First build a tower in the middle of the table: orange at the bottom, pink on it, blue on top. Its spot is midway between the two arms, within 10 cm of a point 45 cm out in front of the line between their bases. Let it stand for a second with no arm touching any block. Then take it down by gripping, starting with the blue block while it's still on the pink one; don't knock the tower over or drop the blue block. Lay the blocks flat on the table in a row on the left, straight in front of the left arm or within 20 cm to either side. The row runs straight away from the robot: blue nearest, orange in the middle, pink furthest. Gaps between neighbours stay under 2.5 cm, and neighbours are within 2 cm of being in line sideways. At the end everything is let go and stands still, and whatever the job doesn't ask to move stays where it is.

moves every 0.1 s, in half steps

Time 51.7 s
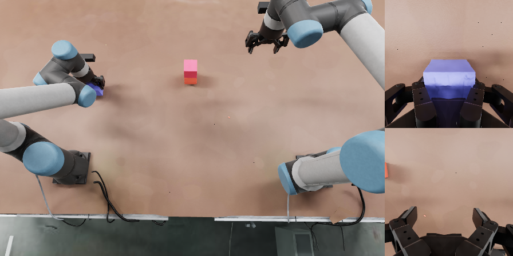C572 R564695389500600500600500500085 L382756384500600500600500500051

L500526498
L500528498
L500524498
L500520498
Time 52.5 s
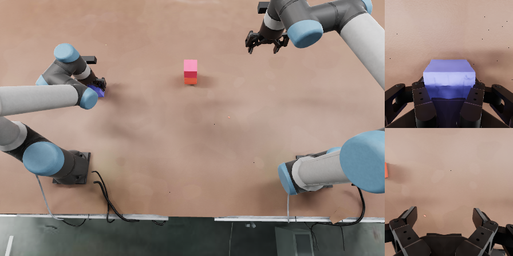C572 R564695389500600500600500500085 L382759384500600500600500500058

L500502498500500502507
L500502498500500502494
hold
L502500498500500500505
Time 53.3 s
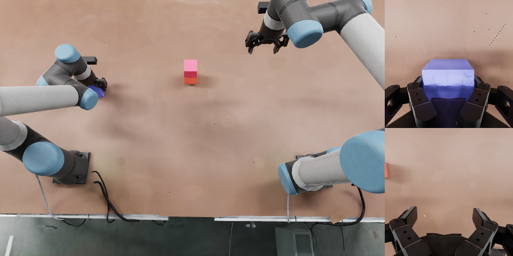C572 R564695389500600500600500500085 L382760383499600500600501500064

L504438502500500498522
L506408504500500498520
L536384509500500498510
L562368515
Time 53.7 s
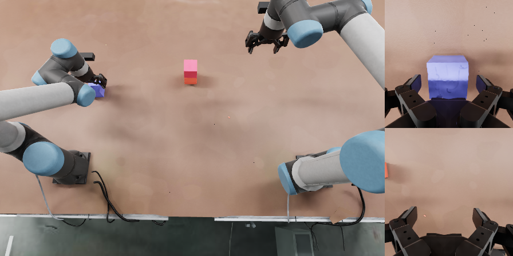C572 R564695389500600500600500500085 L383751383499600499600501500085

L582370517
L590374518
L582394515
L570412513
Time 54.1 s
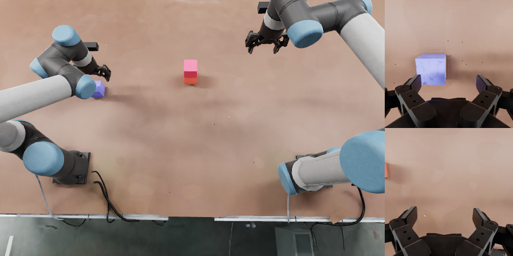C572 R564695389500600500600500500085 L392737385499600499600501500085

L548438509
L530460507
L518474506
L510484504
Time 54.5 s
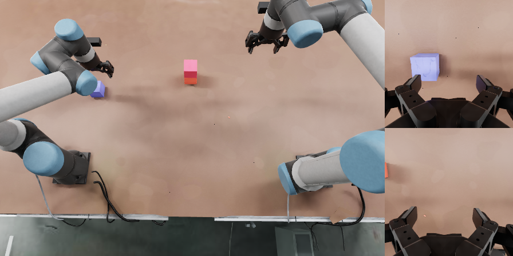C572 R564695389500600500600500500085 L396732385499600499600501500085

L506488504
L506490504
L504492504
L502494504
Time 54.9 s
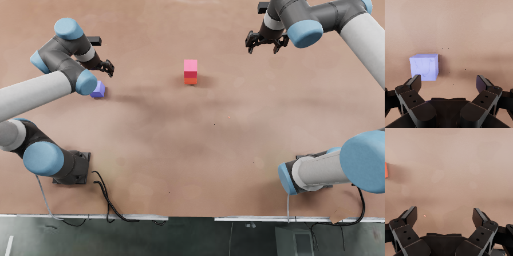C572 R564695389500600500600500500085 L397731386500600499600500500085

hold
hold
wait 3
L510500506
L542492521
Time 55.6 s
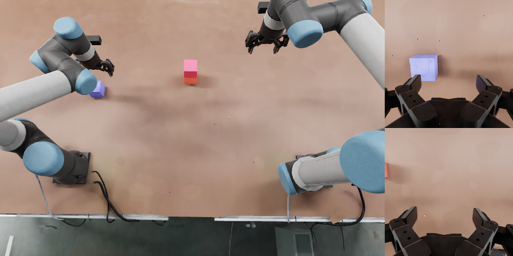C572 R564695389500600500600500500085 L398730386500600500600500500085

L595482546
L657474569
L720472586
L689478569
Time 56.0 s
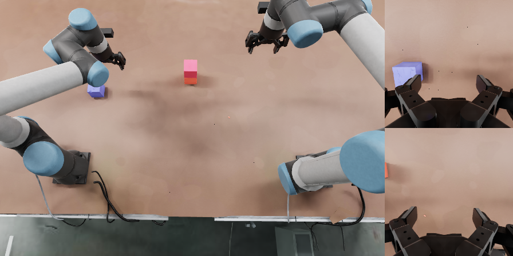C572 R564695389500600500600500500085 L413727394500600500600500500085

L729484570
L767492561500502502500
L719498546
L757506535
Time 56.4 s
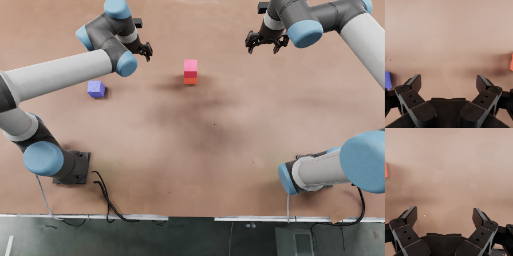C572 R564695389500600500600500500085 L441725402500600500600500500085

L776518521
L722518510
L736526498500502500500
L728532486
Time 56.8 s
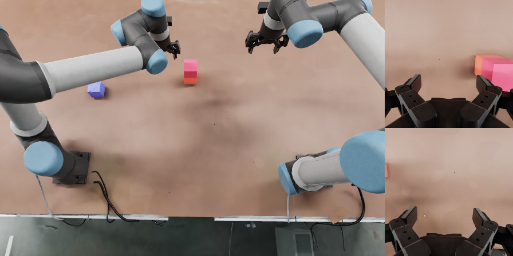C572 R564695389500600500600500500085 L470726404500600500600500499085

L714536478
L676534477
L622528480
L574520485
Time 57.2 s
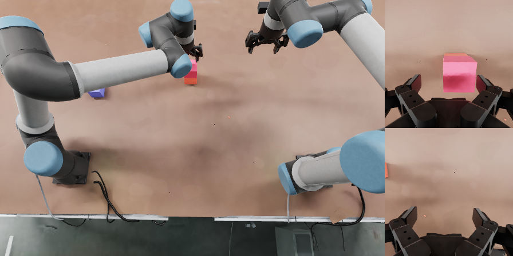C572 R564695389500600500600500500085 L492729402501600500600499499085

L538514489
L520510492
L508508494
L500506496
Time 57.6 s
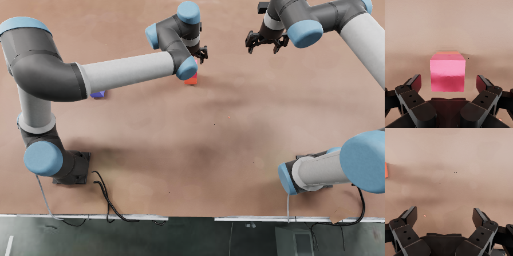C572 R564695389500600500600500500085 L496731401500600500600500499085

L496502500
L494500500
L492498502
L494498502
L494498502
L494498502
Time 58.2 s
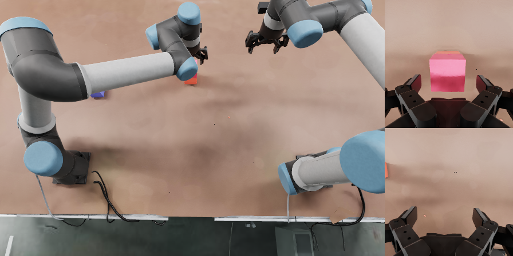C572 R564695389500600500600500500085 L496731401500600500600500498085

L496496502
L498496502
hold
hold
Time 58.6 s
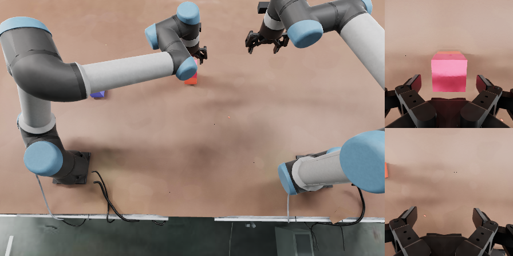C572 R564695389500600500600500500085 L495731401500600500600500498085

hold
L502510500
L500520500
L500530500
L500538498
L500546498
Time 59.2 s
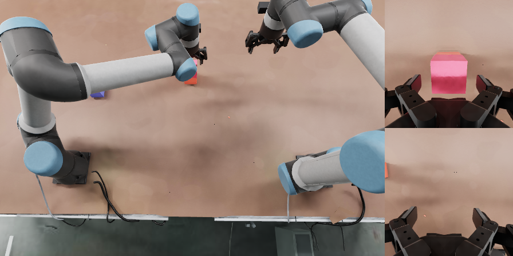C572 R564695389500600500600500500085 L495733401501600501600499499085

L500548498
L500550498
L500552498
L500552498
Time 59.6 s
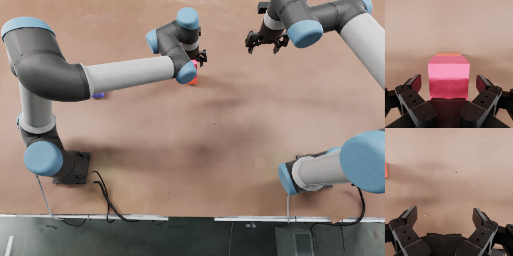C572 R564695389500600500600500500085 L496737401501600501600499499085

L500554498
L500550498
L500546498
L498538498498500502460
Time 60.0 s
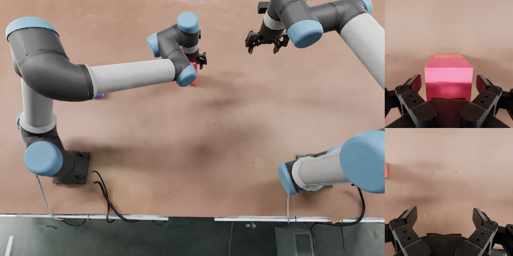C572 R564695389500600500600500500085 L496742401501600501600499499085

L498530498498500502460
L498524498498500502460
L500518498
L500514498498500502460
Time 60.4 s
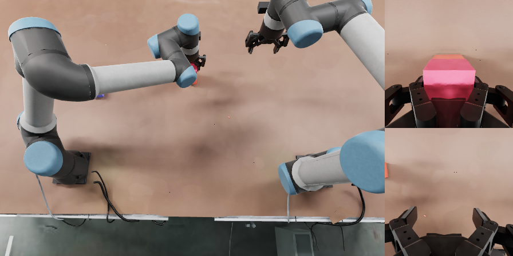C572 R564695389500600500600500500085 L495744401501600500600499499055

L500512498500500502460
L500508498500500502460
L500506498500500502460
L500496498500500502460
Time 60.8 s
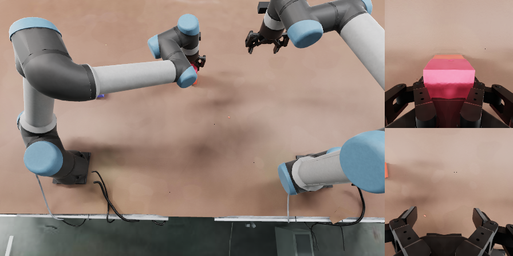C572 R564695389500600500600500500085 L495744401500600500600500499051

L500486498
L488464500
L478444500
L474438502
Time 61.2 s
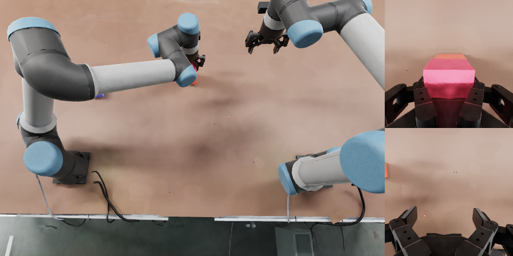C572 R564695389500600500600500500085 L494742401499600500600501499051

L472438504
L478450504
L484464504
L490474502
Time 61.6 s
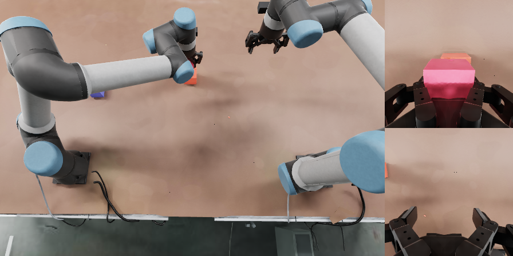C572 R564695389500600500600500500085 L491737401499600500600501499051

L496482502
L498486502
L500488502
L500492502
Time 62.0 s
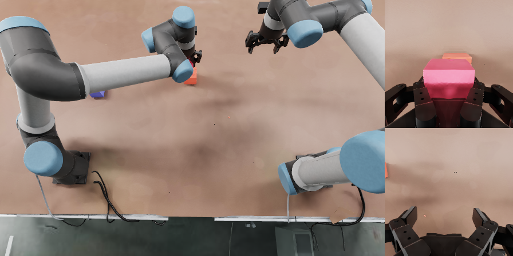C572 R564695389500600500600500500085 L491736402499600500600501499051

L500494500
hold
hold
hold
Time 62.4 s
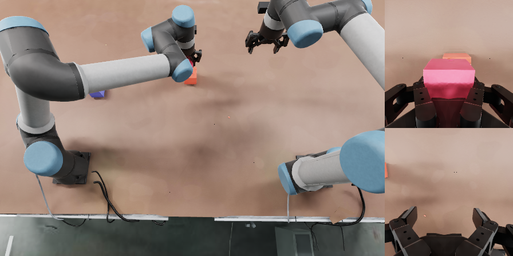C572 R564695389500600500600500500085 L491735402500600500600500499051

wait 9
L478508514
L413518550
L318536595
L206550629
L240542611
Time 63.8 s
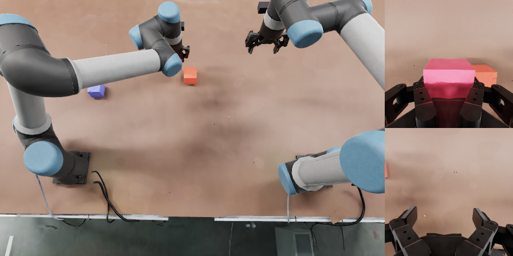C572 R564695389500600500600500500085 L473739411499600500600501499051

L299530580
L245536573
L305526549
L213540547500498498490
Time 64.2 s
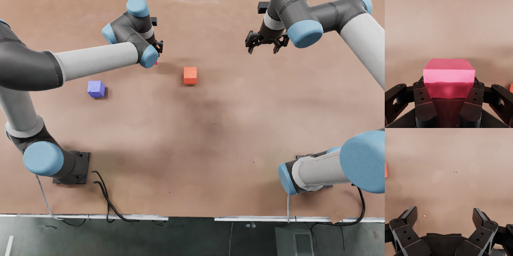C572 R564695389500600500600500500085 L445744421499600500600501499051

L270530530
L204542515
L272530504
L236536485
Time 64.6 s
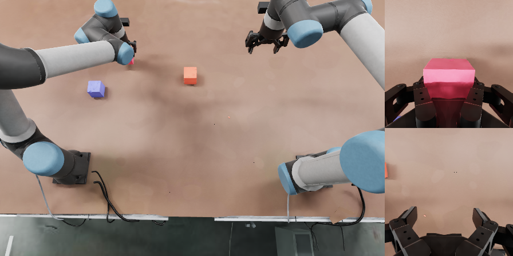C572 R564695389500600500600500500085 L414749424500600500600500499051

L239536467
L295528468
L335522467
L396512476
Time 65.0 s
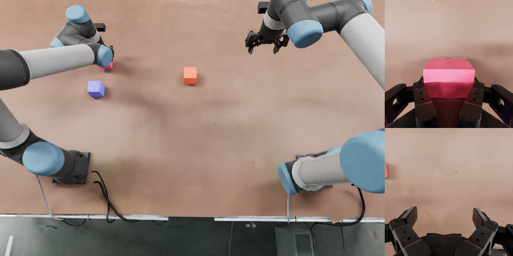C572 R564695389500600500600500500085 L388753420500600500600500499051

L438504485
L466500493
L484498496
L492496498
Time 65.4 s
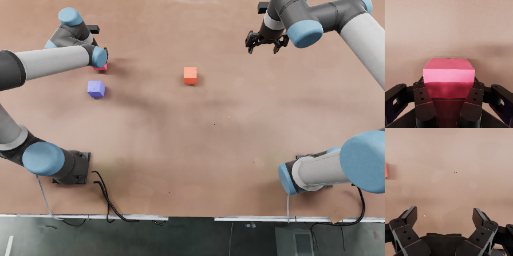C572 R564695389500600500600500500085 L382754419500600500600500499051

L496496498
L496496500
hold
hold
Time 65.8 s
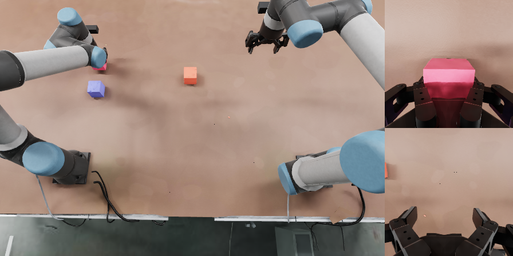C572 R564695389500600500600500500085 L382753419500600500600500499051

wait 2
L502508500
L502514500
L502520500
L500524498
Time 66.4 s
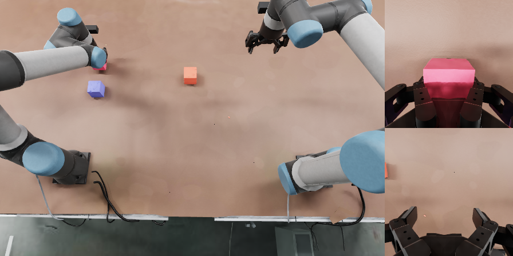C572 R564695389500600500600500500085 L382754419500600500600500499051

L500528498
L500530498
L500528498
L500524498
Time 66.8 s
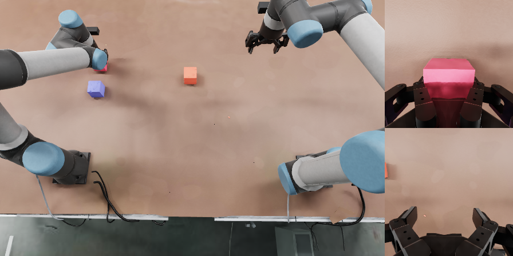C572 R564695389500600500600500500085 L382756419501600501600500499051

L500518498498498502514
L500514498
L500510498498498502505
L502508498498500500505
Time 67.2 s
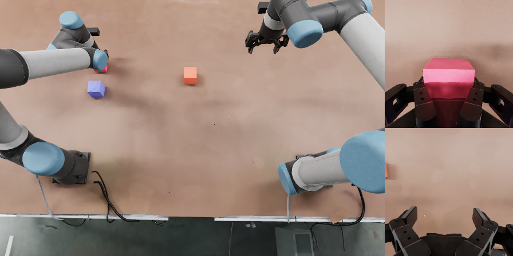C572 R564695389500600500600500500085 L382757419500600500600500500058

L502506498500500500507
L502506498500500500494
L502504498
L502502500500500500505
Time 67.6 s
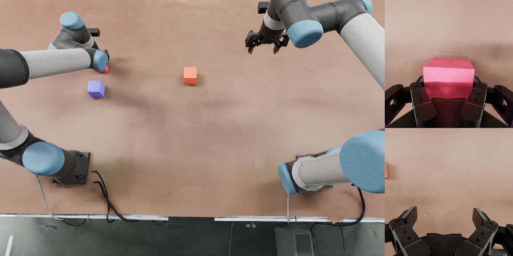C572 R564695389500600500600500500085 L382758419500600500600500500058

L500500500500500500507
L500498500500500500507
L500484500500500500527
L500470500500500500525
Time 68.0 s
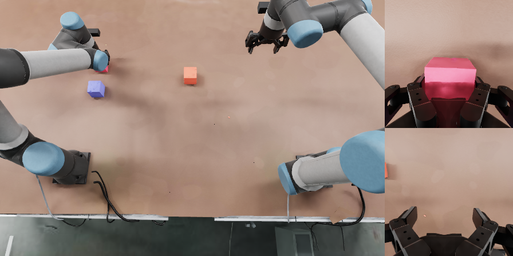C572 R564695389500600500600500500085 L382758419500600500600500500064

L502438500500500500522
L506408502500500500520
L514406502502500500510
L522410502
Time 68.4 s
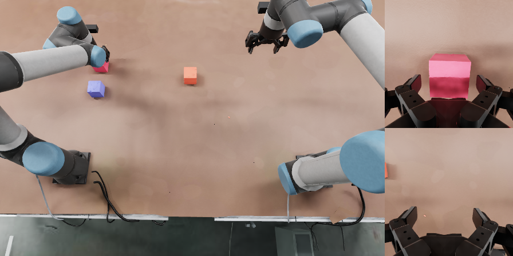C572 R564695389500600500600500500085 L382750418500600499600500500085

L520434502
L516454502
L510472504
L506482504
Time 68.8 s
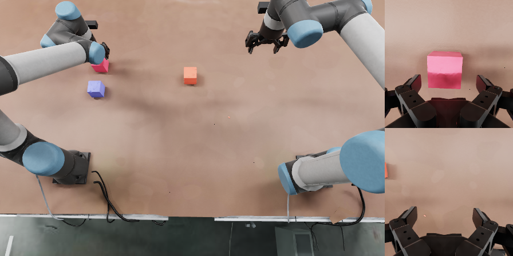C572 R564695389500600500600500500085 L384745418500600499600500500085

L502486504
L502488504
L502490504
L500492504
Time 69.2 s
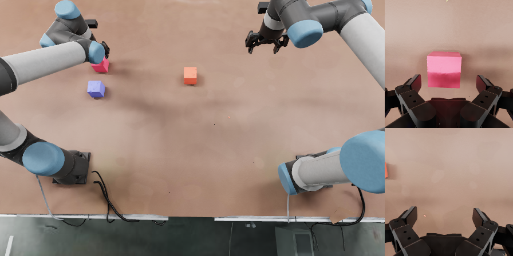C572 R564695389500600500600500500085 L384744418500600500600500500085

L500496502
hold
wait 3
L522502506
L586500520
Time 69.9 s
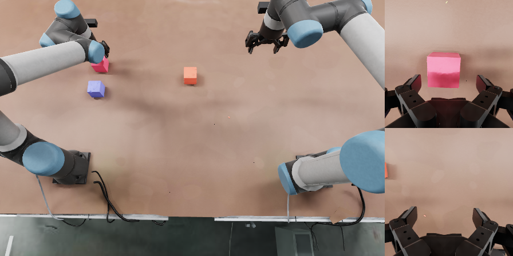C572 R564695389500600500600500500085 L385743419500600501600500500085

L681498533
L793500535
L760502525
L700504512
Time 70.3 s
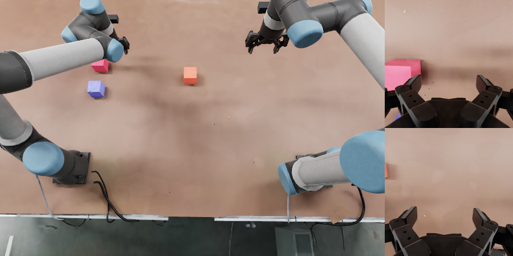C572 R564695389500600500600500500085 L411742423500600501600500500085

L756506491
L831510458
L785510459
L709508462
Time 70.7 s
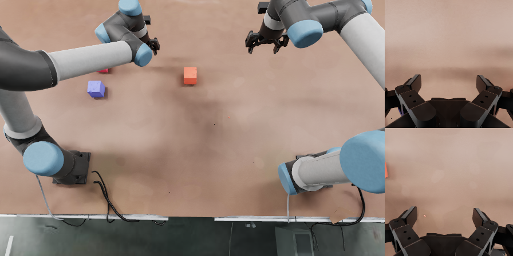C572 R564695389500600500600500500085 L446743421500600501600500500085

L737512432
L768514401
L722514412
L724516396
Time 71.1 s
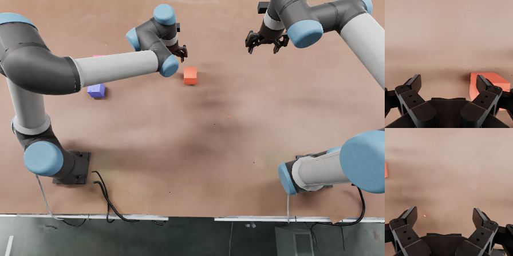C572 R564695389500600500600500500085 L477744411500600501600500500085

L672514409
L613512436
L563508463
L522506486
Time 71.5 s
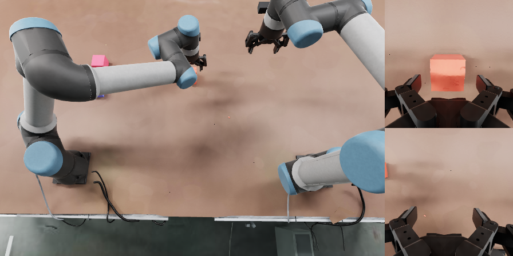C572 R564695389500600500600500500085 L496745400500600501600500500085

L498504500
L486504506
L482504510
L480504512
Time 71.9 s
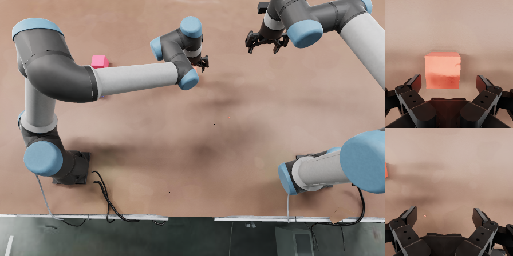C572 R564695389500600500600500500085 L497745400500600500600500500085

L482504510
L484502508
L490500504
L496498502
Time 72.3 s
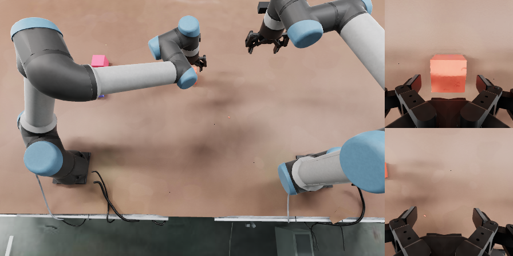C572 R564695389500600500600500500085 L495746401500600500600500500085

L500496500
L504496498
L504496498
L504496498
L504498498
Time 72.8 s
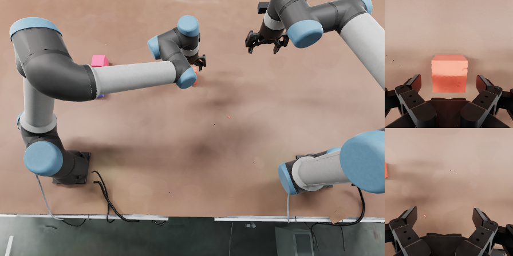C572 R564695389500600500600500500085 L495745401500600500600500500085

L504498498
L504500498
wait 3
L502510500
L500520498
L500530498
L498540496
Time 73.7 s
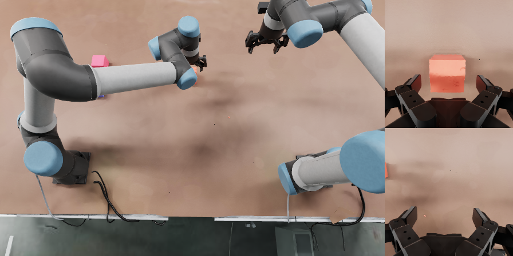C572 R564695389500600500600500500085 L496746401500600501600500500085

L496546496
L496550498
L496552498
L496552498
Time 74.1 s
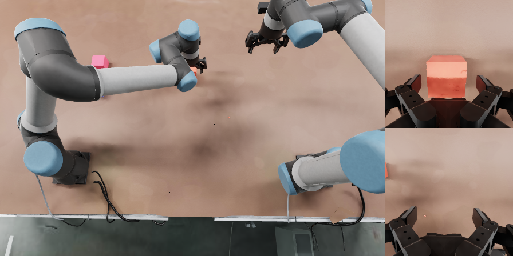C572 R564695389500600500600500500085 L496751401501600501600499500085

L494552498
L494552498
L494550498
L494546498
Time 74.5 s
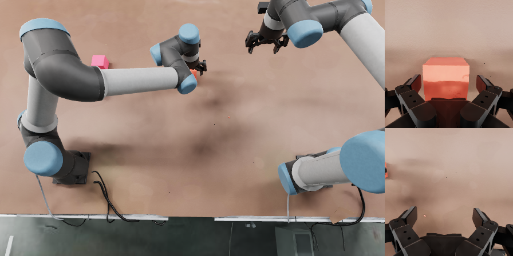C572 R564695389500600500600500500085 L496755401501600501600499500085

L494538498498502502460
L494532498498502502460
L494524498498500502460
L494520498
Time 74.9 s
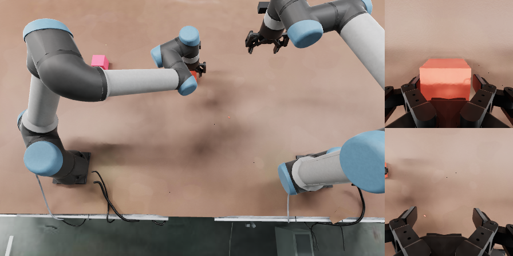C572 R564695389500600500600500500085 L496758401501600501600499500067

L494516498498500502460
L494514498498500502460
L492514498498500502460
L494512498498500502460
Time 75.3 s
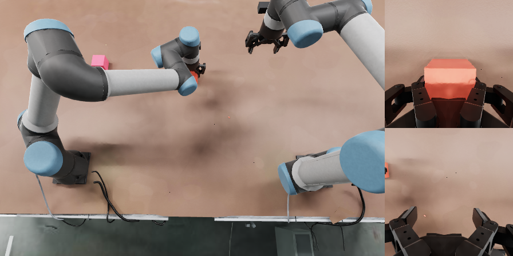C572 R564695389500600500600500500085 L496759401500600500600500500055

L494494498498500502460
L492480498
L474454498
L456428499
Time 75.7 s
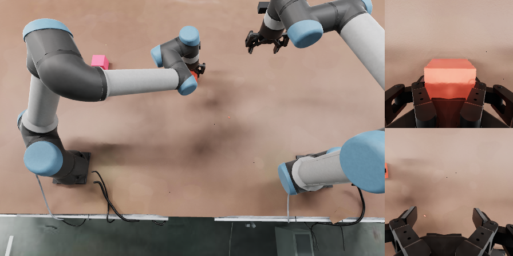C572 R564695389500600500600500500085 L495757400500600500600500500054

L438408501
L422396501
L426406503
L432418503
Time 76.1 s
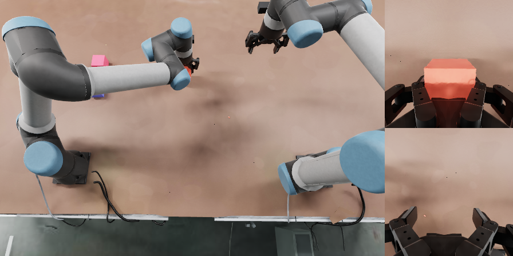C572 R564695389500600500600500500085 L487746400499600499600501500054

L452442503
L468462503
L480476502
L488486502
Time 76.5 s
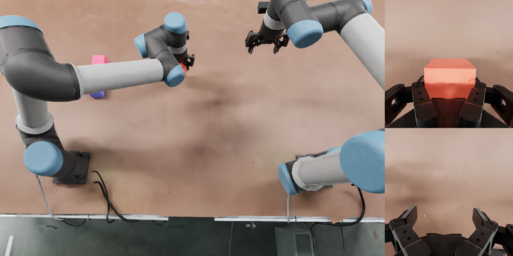C572 R564695389500600500600500500085 L483741400499600499600501500054

L494490500
L498496500
hold
hold
